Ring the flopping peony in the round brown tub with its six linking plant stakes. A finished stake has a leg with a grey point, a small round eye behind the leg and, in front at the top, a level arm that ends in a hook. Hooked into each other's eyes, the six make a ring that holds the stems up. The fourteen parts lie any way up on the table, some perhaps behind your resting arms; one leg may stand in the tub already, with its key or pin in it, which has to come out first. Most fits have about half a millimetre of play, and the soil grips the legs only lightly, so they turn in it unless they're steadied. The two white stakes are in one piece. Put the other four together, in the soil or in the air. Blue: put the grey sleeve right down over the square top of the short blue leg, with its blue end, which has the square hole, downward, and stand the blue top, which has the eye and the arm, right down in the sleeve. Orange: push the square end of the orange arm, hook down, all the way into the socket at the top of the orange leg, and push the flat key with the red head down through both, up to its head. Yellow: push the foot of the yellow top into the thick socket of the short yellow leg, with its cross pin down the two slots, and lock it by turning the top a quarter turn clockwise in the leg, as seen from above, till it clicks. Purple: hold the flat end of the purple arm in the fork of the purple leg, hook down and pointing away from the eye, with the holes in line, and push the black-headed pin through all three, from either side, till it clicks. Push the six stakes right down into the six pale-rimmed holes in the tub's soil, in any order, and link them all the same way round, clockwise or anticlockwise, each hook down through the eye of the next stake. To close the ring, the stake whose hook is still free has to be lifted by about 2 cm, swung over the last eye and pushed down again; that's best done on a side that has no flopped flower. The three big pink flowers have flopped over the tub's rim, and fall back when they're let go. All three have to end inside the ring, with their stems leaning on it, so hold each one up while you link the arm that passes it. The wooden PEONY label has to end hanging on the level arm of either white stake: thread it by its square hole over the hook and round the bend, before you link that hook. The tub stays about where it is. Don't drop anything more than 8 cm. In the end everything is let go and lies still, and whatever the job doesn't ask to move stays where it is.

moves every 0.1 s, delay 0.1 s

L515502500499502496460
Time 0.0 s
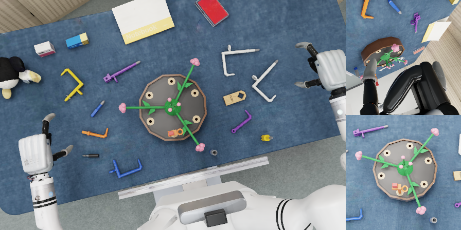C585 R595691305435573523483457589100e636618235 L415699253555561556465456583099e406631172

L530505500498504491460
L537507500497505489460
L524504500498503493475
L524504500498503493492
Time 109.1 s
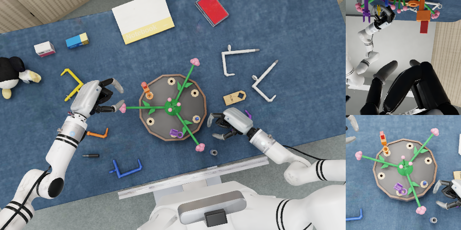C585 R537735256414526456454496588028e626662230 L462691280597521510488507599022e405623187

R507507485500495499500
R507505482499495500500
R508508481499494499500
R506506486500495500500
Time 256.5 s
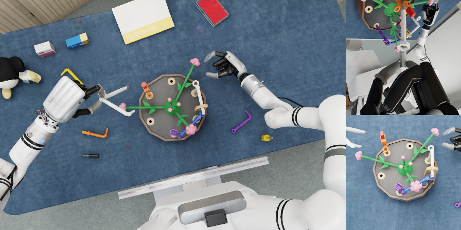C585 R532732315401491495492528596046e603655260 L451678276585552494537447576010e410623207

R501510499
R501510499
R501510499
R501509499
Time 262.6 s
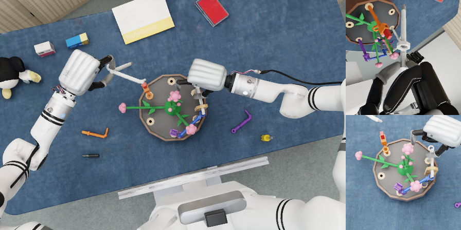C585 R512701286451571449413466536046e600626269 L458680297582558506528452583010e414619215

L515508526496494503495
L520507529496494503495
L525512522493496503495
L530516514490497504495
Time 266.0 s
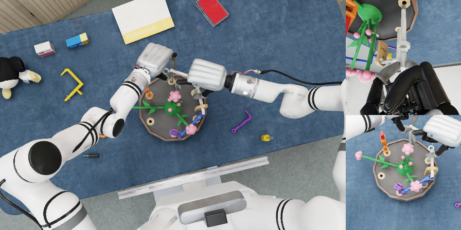C585 R512701286451571449413466536047e600626269 L499705304567571478530501595010e440612238

L499503500
L499503500
L499503500
L499503500
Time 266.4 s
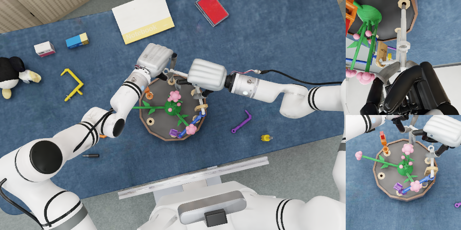C585 R512701286451571449413466536047e600626269 L499706304568570478530501595010e440613238

L499503500
L499504500
L499504500
L499503500
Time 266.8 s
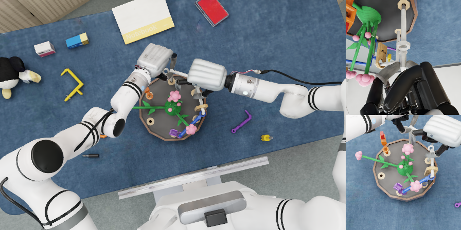C585 R512701286451571449413466536047e600626269 L499707304567571478530501596010e440614238

L500505500
L500507500
L500506499
L500506499
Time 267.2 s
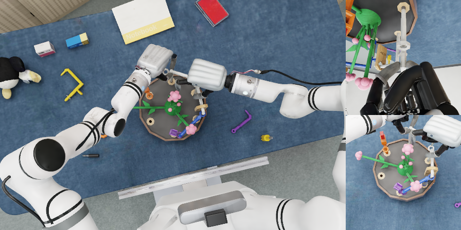C585 R512701286451571449413466536047e600626269 L499708304567571478530501596010e440615238

L500508499
L500507499
L499506499
L499507500
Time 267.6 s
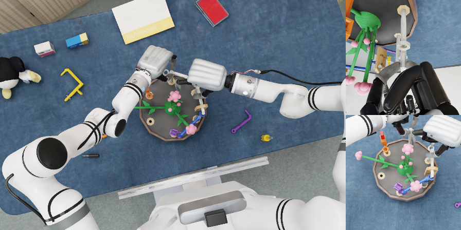C585 R512701286451571449413466536047e600626269 L499711304567571478530501595010e441617239

L500506500
L500504499
L500503499
L500503499
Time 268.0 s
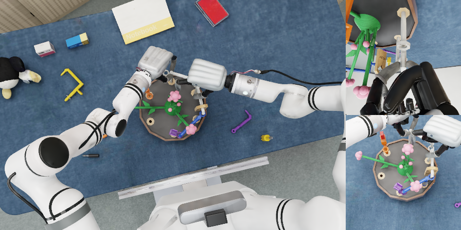C585 R512701286451571449413466536047e600626269 L499712304567571478530501596010e441619239

L499504499
L499504499
L500503500
L500503500
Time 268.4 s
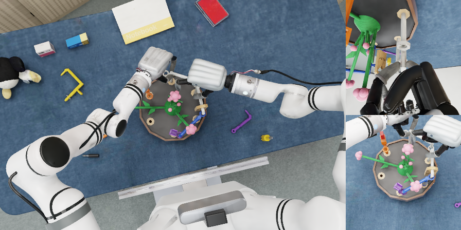C585 R512701286451571449413466536047e600626269 L499713304567571478530501595010e441620239

L499503499
L499504499
L499506499
L500505500
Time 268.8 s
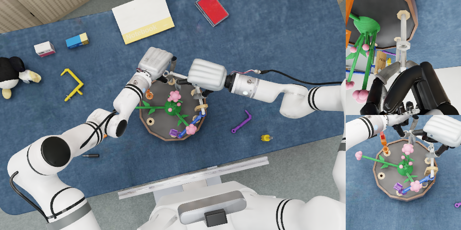C585 R512701286451571449413466536047e600626269 L499714304567571478530501595010e441621239

L500504500
L499503499
L499503499
L499503500
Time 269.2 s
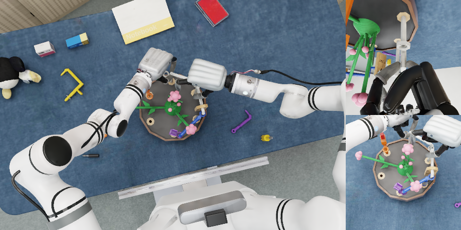C585 R512701286451571449413466536047e600626269 L499716304567571478530501595010e441622239

L499504500
L500500500
L500500500
hold
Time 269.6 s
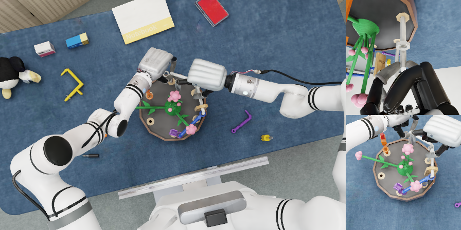C585 R512701286451571449413466536047e600626269 L499716304568571479530501596010e441622239

hold
hold
R504502507495505502500
R507503514489509505500
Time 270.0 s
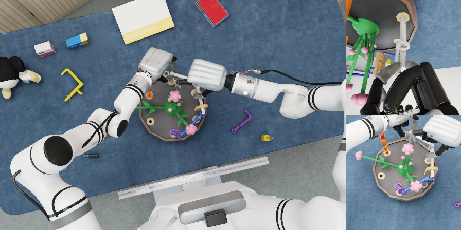C585 R512701286450570449414466537047e600626269 L499716304568571478530501596010e441622239

R510506517487511505500
R509506517488512505500
R508508516488512505500
R508509516488512505500
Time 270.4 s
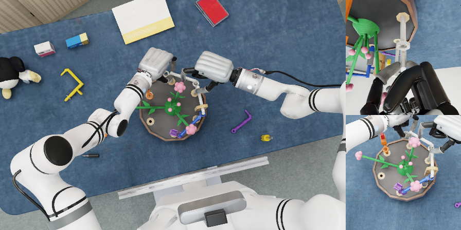C585 R516703293437556446423468556047e602630268 L499716304567571478530501596010e441622239

R508511515487511505500
R508511515487511506500
R507513515488512505500
R507514514487512505500
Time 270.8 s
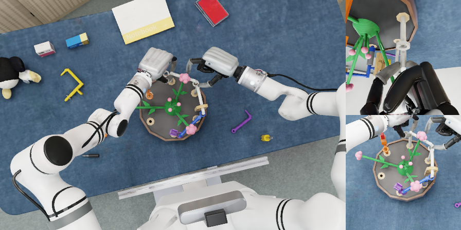C585 R519707299425541449436474573047e603636266 L499716304567571478530501596010e441622239

R510508513490508503500
R513503513495505501500
R515497513
R514496510
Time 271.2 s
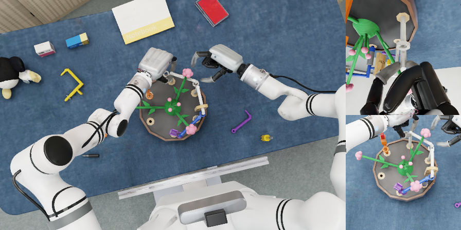C585 R522709305418531452445481582047e604638265 L499716304567571478530501596010e441622239

R512496508
R507498504
R506499504
R506498504
